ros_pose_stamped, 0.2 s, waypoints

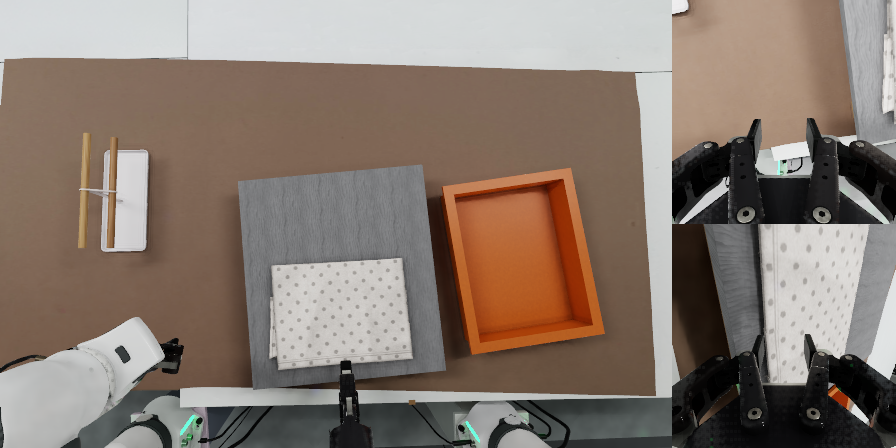R 200 -33 136, 64 4 -76, 76 6 64, 45. L 279 292 240, 0 0 -100, -16 -99 0, 44. Camera 433 -1 884, 9 -1 -100, 1 -100 1
right_pose: {position: {x: 0.1999, y: -0.0327, z: 0.1357}, orientation: {x: 0.640, y: 0.687, z: 0.248, w: 0.237}}
right_gripper: {position: 0.0446}
left_pose: {position: {x: 0.2791, y: 0.2921, z: 0.2397}, orientation: {x: -0.997, y: 0.079, z: 0.001, w: 0.000}}
left_gripper: {position: 0.0437}

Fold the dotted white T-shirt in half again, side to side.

right_pose: {position: {x: 0.1966, y: -0.0251, z: 0.1498}, orientation: {x: 0.637, y: 0.684, z: 0.262, w: 0.240}}
right_gripper: {position: 0.0443}
left_pose: {position: {x: 0.2793, y: 0.2920, z: 0.2395}, orientation: {x: -0.997, y: 0.079, z: 0.001, w: 0.000}}
left_gripper: {position: 0.0436}
